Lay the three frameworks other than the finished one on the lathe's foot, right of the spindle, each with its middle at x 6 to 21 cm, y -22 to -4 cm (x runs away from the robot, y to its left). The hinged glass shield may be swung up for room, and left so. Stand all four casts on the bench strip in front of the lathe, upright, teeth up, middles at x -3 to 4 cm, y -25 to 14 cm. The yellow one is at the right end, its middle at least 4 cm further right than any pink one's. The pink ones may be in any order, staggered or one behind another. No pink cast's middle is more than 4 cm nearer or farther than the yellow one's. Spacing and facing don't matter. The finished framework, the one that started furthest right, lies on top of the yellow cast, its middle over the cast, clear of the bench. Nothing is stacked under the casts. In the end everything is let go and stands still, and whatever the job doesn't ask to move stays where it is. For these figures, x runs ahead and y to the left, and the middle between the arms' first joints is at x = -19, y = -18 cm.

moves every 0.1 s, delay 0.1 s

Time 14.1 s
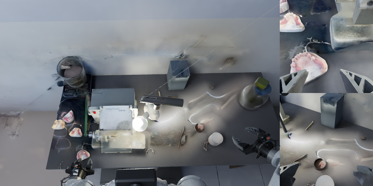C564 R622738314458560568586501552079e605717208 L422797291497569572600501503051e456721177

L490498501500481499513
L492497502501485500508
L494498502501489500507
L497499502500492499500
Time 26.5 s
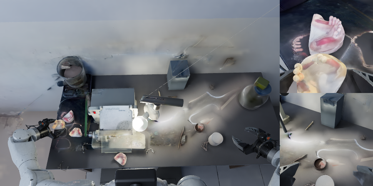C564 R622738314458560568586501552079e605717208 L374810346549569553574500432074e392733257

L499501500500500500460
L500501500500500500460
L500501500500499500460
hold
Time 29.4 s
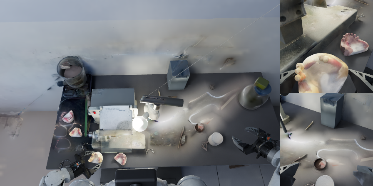C564 R622738314458560568586501552079e605717208 L444798292568555549559500419070e407721192

L561495497499504501490
L562495500499504503490
L563494502499505503490
L564494503499505502490
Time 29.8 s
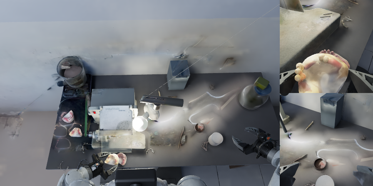C564 R622738314458560568586501552079e605717208 L468798290567560544555500416070e410725192

L564494503499505502490
L564493503499505502490
L554499505499504503490
L544506505499503503490
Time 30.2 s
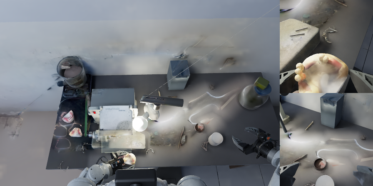C564 R622738314458560568586501552079e605717208 L492799291566565537549500413070e413736198

L526513505499501502490
L513517504499500502490
L504516504
L503511503499500501490
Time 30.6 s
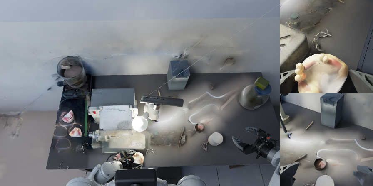C564 R622738314458560568586501552079e605717208 L501805293564569535548500412070e418744203

L501505503
L500501502
hold
hold
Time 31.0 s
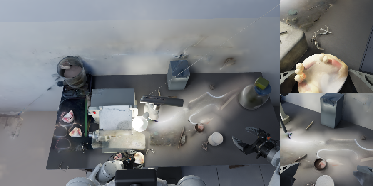C564 R622738314458560568586501552079e605717208 L502807293563569534548500412070e419746205

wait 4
L500505501
L500511501
L499511500
L500507499
L500503500500500500514
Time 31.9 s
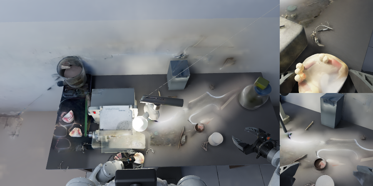C564 R622738314458560568586501552079e605717208 L502810293563569535548500412070e420746205

L500503499500500500511
L500502499500500500509
hold
hold
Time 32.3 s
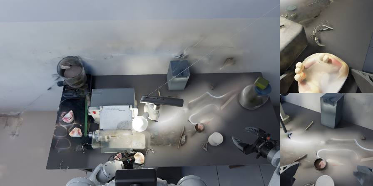C564 R622738314458560568586501552079e605717208 L502810294563569535548500412078e420746205

hold
L497489498
L495476497
L486467496503500495500
L477465494506500491500
L456482495505497492500
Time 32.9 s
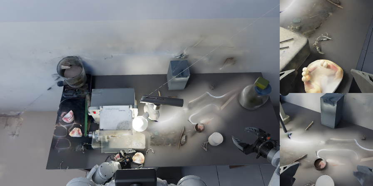C564 R622738314458560568586501552079e605717208 L499800292568564537548500412078e416741201

L443494497505495492500
L434504498504495494500
L432506498504495494500
L432505500504494494500
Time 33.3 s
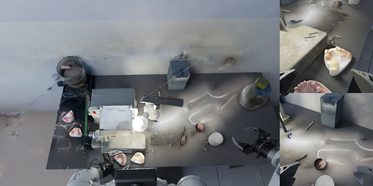C564 R622738314458560568586501552079e605717208 L478795291574550546553500415078e410727193

L433505499504494494500
L435504504503495495500
L437505509502495497500
L441503518501495499500e492507511
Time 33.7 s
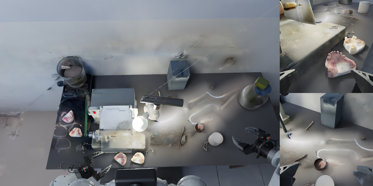C564 R622738314458560568586501552079e605717208 L452796291575539554559499419078e407722193

L445502524500495500500e491510515
L448500533499494503500
L450501538497495505500
L454499543496496506500
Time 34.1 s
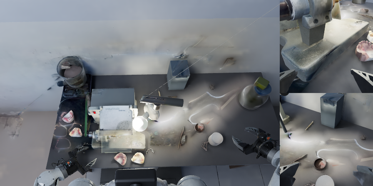C564 R622738314458560568586501552079e605717208 L431797301570541559565498424078e402725199

L455499547495495507500
L457498548496495507500
L458499548495496507500
L458499548495495506500
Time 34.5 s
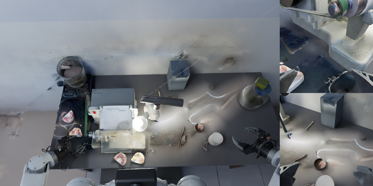C564 R622738314458560568586501552079e605717208 L412797319562552559570498429078e394727213

L457498548495495507500e486503543
L457499547494495507500
L457497549495496507500
L463498542496496506500
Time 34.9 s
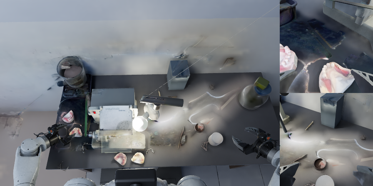C564 R622738314458560568586501552079e605717208 L394798337552563558575498434078e388727230

L469498536497496505500
L479498526498498503500
L485496520499498502500
L493499510
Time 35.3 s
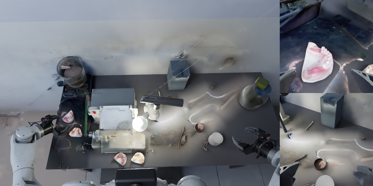C564 R622738314458560568586501552079e605717208 L383798349545569557578500437078e387728244

L498499504
hold
hold
hold
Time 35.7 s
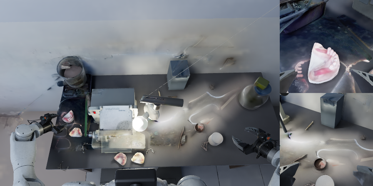C564 R622738314458560568586501552079e605717208 L381798351544569557578501438078e387729247

L504504505
L507509509
L512516514
L514520518
L511521514
